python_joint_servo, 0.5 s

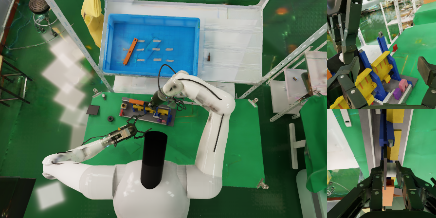R joints 129 -76 -94 70 -72 -71 -115, 429 28 200, 7 34 -94, -98 20 0, 18. L joints -53 32 91 -69 -28 68 94, 324 39 198, 45 -89 -5, -86 -43 -27, 88. Camera 40 -42 1347, 30 -1 -95, -1 -100 1
right.servo_j([2.256, -1.321, -1.636, 1.225, -1.257, -1.238, -2.008])
right.gripper.move(0.018)
left.servo_j([-0.925, 0.557, 1.595, -1.202, -0.483, 1.180, 1.643])
left.gripper.move(0.088)

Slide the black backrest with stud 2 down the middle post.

right.servo_j([2.231, -1.318, -1.646, 1.234, -1.275, -1.214, -2.006])
right.gripper.move(0.000)
left.gripper.move(0.089)
